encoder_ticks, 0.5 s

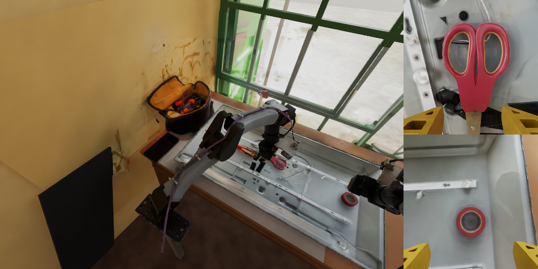R joints -10 90 66 -31 -4 -7, 399 -312 142, 58 -3 -81, -4 -100 1, 66. L joints -24 145 134 -73 14 75, 452 5 51, -1 -27 -96, -98 17 -4, 45. Camera -119 4 722, 56 36 -75, 54 -84 0
1930,3068,2798,1695,1999,1964,66,1778,3693,3575,1213,2213,2905,45

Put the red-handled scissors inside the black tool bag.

1930,3068,2798,1695,1999,1964,66,1774,3708,3550,1248,2216,2908,46
